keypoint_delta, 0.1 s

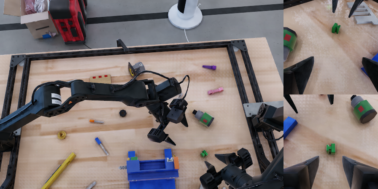R 227 857 171, -38 71 59, 85 1 53, 40. L 123 861 264, 59 65 -48, -57 -8 -82, 80. Camera 904, -1 90 44, 100 1 0

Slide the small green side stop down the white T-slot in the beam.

R498514506503500502496500497 L500500500500500500500500499
